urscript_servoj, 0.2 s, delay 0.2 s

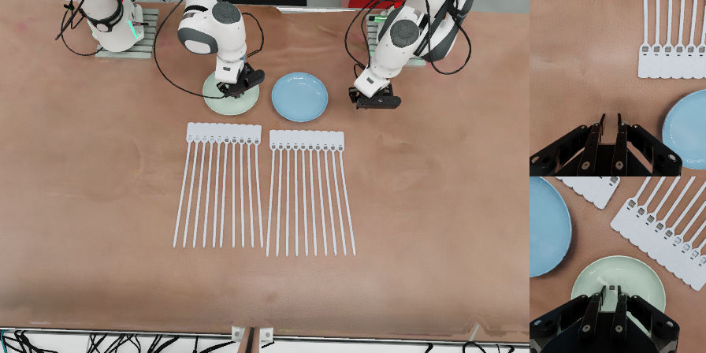R joints 38 23 23 -136 -26 157 48, 224 -72 30, 2 2 -100, 55 -83 -1, 27. L joints -20 -1 -12 -169 -4 167 -29, 269 359 41, -1 0 -100, -1 -100 0, 27. Camera 860 20 1022, -31 1 -95, -2 100 1
servoj([0.6569, 0.3979, 0.3936, -2.3693, -0.4470, 2.7386, 0.8415]) # right
rq_move(177) # right
servoj([-0.3405, -0.0089, -0.2168, -2.9517, -0.0712, 2.9140, -0.4995]) # left
rq_move(176) # left

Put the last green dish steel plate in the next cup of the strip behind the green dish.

servoj([0.6640, 0.4253, 0.3822, -2.3586, -0.4590, 2.7527, 0.8399]) # right
rq_move(178) # left
